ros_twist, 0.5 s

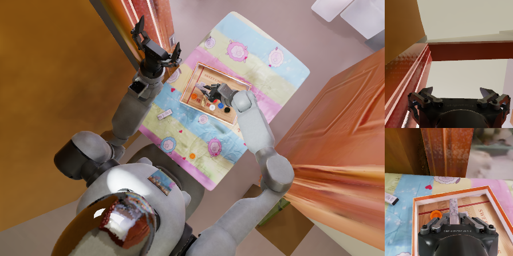R 487 158 64, -5 67 -74, 100 8 0, 19. L 376 234 747, 30 -7 95, 8 -99 -10, 102. Camera 200 -11 1329, 8 6 -99, 65 -76 1

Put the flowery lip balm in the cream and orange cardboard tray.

right_twist: {linear: {x: 0.028, y: 0.011, z: -0.078}, angular: {x: 0.00, y: 0.01, z: -0.09}}
right_gripper: {position: 0.033}
left_twist: {linear: {x: 0.000, y: 0.000, z: 0.000}, angular: {x: 0.00, y: 0.00, z: 0.00}}
left_gripper: {position: 0.102}
